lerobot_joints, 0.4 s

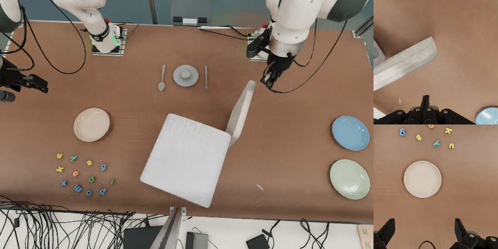R joints 2 5 0 -87 -5 88 3, 566 -520 432, -9 -9 -99, 1 -100 8, 89. L joints -16 -9 -9 -110 11 105 107, 502 335 414, 12 15 -98, -71 71 2, 0. Camera 873 36 1030, -32 -1 -95, -4 100 0
{"right_j1.pos": 2.4, "right_j2.pos": 5.1, "right_j3.pos": 0.5, "right_j4.pos": -87.2, "right_j5.pos": -4.8, "right_j6.pos": 87.8, "right_j7.pos": 2.9, "right_grip.pos": 100, "left_j1.pos": -16.0, "left_j2.pos": -8.6, "left_j3.pos": -8.6, "left_j4.pos": -109.9, "left_j5.pos": 10.7, "left_j6.pos": 105.4, "left_j7.pos": 107.4, "left_grip.pos": 0}

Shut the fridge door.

{"right_j1.pos": 2.4, "right_j2.pos": 5.1, "right_j3.pos": 0.5, "right_j4.pos": -87.2, "right_j5.pos": -4.8, "right_j6.pos": 87.8, "right_j7.pos": 2.9, "right_grip.pos": 100, "left_j1.pos": -15.9, "left_j2.pos": -6.5, "left_j3.pos": -8.3, "left_j4.pos": -108.2, "left_j5.pos": 10.0, "left_j6.pos": 105.9, "left_j7.pos": 105.3, "left_grip.pos": 0}
